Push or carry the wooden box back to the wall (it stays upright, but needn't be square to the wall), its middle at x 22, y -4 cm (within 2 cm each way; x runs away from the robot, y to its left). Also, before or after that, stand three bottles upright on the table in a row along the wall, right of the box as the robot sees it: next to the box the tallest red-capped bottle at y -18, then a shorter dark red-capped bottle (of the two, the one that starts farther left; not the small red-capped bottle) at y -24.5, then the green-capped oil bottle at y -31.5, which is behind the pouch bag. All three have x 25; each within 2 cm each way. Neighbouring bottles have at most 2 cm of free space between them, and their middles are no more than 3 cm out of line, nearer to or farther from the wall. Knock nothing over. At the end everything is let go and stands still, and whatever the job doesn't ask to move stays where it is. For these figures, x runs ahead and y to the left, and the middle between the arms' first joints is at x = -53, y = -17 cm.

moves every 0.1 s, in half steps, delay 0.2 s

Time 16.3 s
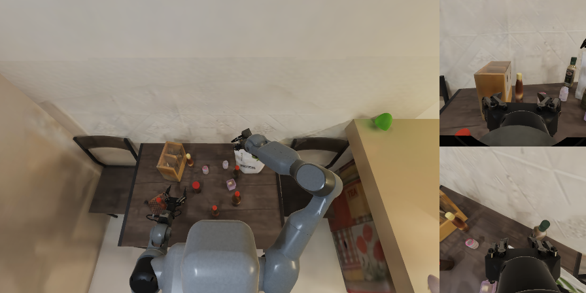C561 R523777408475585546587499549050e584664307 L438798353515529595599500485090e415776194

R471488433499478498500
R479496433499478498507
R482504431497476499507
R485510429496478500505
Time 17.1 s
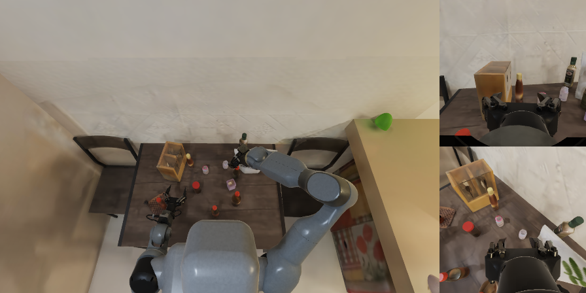C561 R514778380464587533567500574058e588657298 L438798353515529595599500485090e415776194

R484514427498482501500
R483512428499482503500
R484512430499484503500
R483512428499484503500
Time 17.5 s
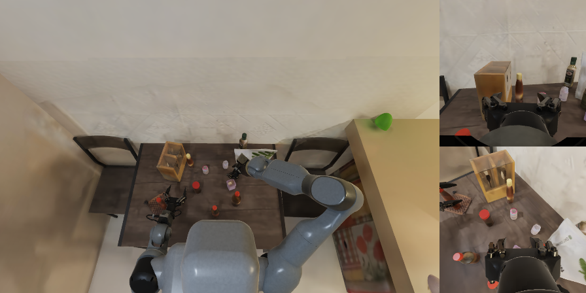C561 R511781366460587527556500583060e591656294 L438798353515529595599500485090e415776194

R483512428501484502500e531514485
R483512428501484502500e531516485
R477510427500484504500
R478512429500484504500
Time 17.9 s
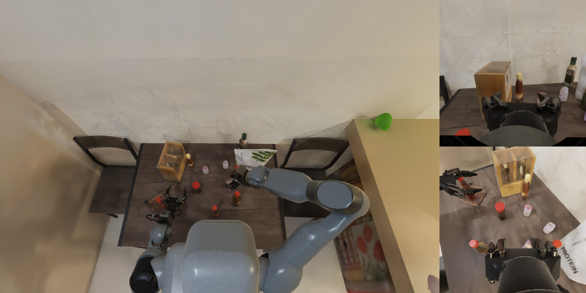C561 R508784351457587523546500589060e594656292 L438798353515529595599500485090e415776194

R479514430500486504500
R478516431500486504500
R478518429500486504500
R488512455499492503500e514516500
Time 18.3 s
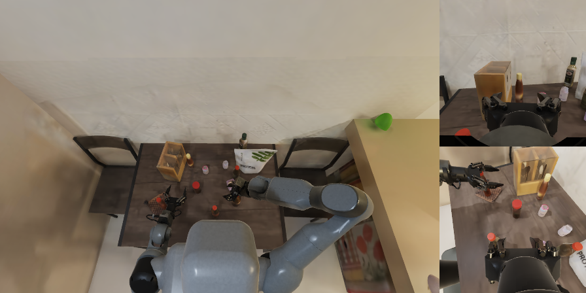C561 R504787337452586518536500593060e598658290 L438798353515529595599500485090e415776194

R486514464498492501500e512518507
R481514467499492503500
R480516458499492503500
R484514467499494503500
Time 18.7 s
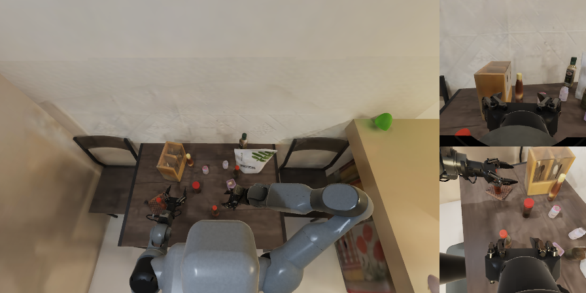C561 R501790328450585515530500596060e599661291 L438798353515529595599500485090e415776194

R488508477
R489510486500496500500
R487512491
R489512490501496502500
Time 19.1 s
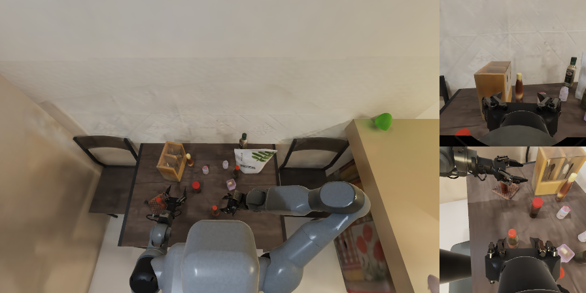C561 R499793323449585513526501596060e599663294 L438798353515529595599500485090e415776194

R490510492
R490510492
R490510492
R489508490498496501500
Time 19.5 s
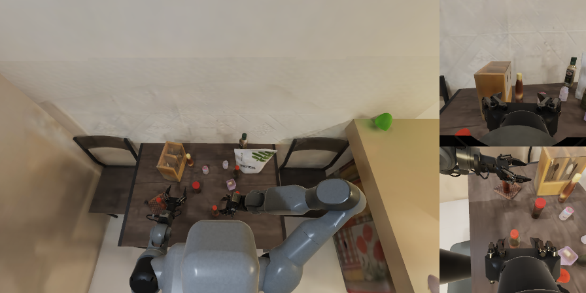C561 R497795322448585513525500597060e597664296 L438798353515529595599500485090e415776194

R491506494
R496502500
hold
R498498504
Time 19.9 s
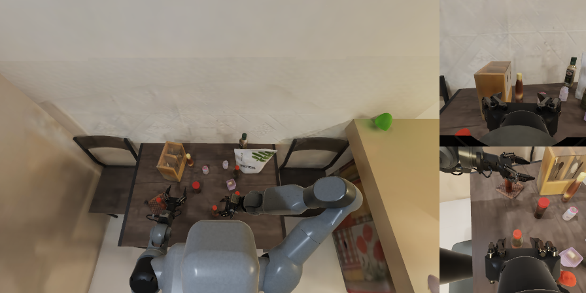C561 R496797320448585511523501597060e596665298 L438798353515529595599500485090e415776194

R498498504
hold
hold
hold
hold
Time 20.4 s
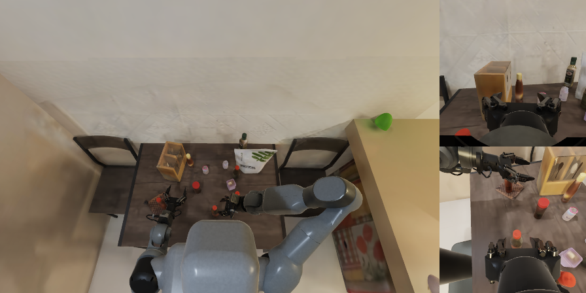C561 R496797320448585511523501597060e595666299 L438798353515529595599500485090e415776194

R489520502
R477540505
R472552501500500500492
R469554500500500500492
R476546499499500498491
R483534499499500498495
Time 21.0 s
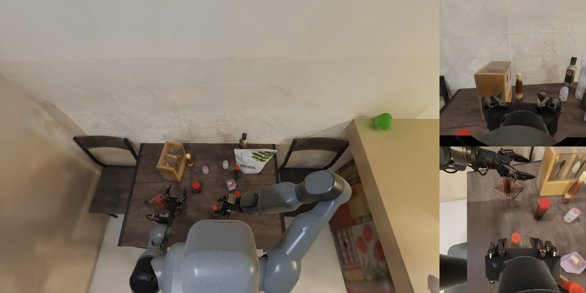C561 R491803322447584513524500597056e591671306 L438798353515529595599500485090e415776194

R490516499498500501460e494520513
R496506498498500501460e505512504
R500502500500500500461
R503502501500500500476
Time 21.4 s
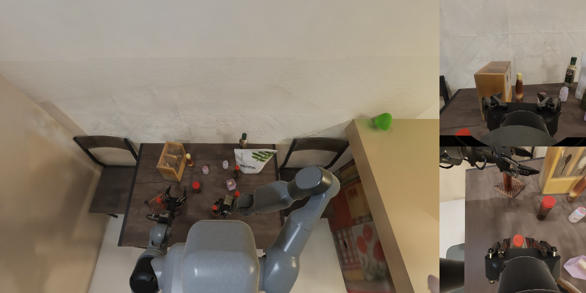C561 R488809322447584512524501597032e587676312 L438798353515529595599500485090e415776194

R503502501499500498476
R503502501499500498476
R503486501
R503470501
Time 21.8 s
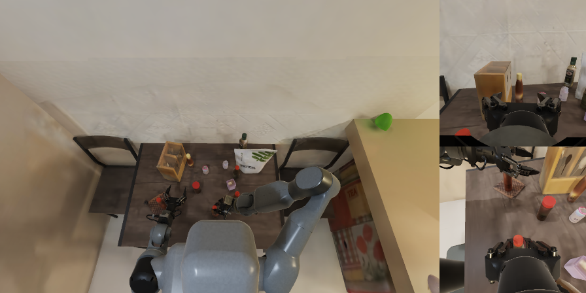C561 R488809322447584512523501597025e588676311 L438798353515529595599500485090e415776194

R498448501
R495436503
R493454504
R494478506e513496487
